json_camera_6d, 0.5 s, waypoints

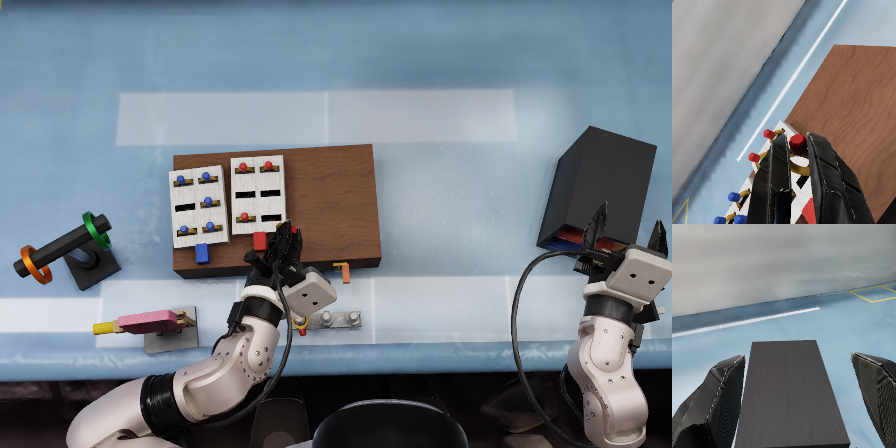R 346 -4 753, 36 -87 33, 93 35 -11, 60. L -58 12 819, 24 -81 54, 60 56 57, 11. Camera 940, 0 -27 -96
{"right": {"position": [0.346, -0.004, 0.753], "rotation": [0.024, -0.348, -0.937, 0.931, 0.349, -0.106], "gripper": 0.060}, "left": {"position": [-0.058, 0.012, 0.819], "rotation": [0.764, -0.184, -0.619, 0.598, 0.561, 0.572], "gripper": 0.011}}

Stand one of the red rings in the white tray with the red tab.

{"right": {"position": [0.346, -0.004, 0.753], "rotation": [0.024, -0.349, -0.937, 0.931, 0.349, -0.106], "gripper": 0.060}, "left": {"position": [-0.070, 0.000, 0.822], "rotation": [0.580, -0.363, -0.730, 0.812, 0.334, 0.479], "gripper": 0.005}}
